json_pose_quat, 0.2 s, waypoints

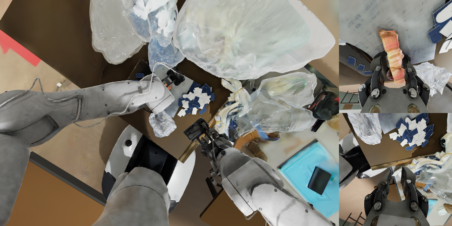R 300 -99 172, 10 24 -97, 90 -43 -1, 26. L 360 125 18, 0 0 -100, -44 -90 0, 40. Camera 369 78 728, -8 -3 -100, 42 -91 0
{"right": {"position": [0.300, -0.099, 0.172], "rotation": [0.073, -0.838, -0.530, -0.108], "gripper": 0.026}, "left": {"position": [0.360, 0.125, 0.018], "rotation": [0.002, -0.975, 0.224, 0.000], "gripper": 0.040}}

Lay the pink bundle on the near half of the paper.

{"right": {"gripper": 0.025}, "left": {"gripper": 0.034}}
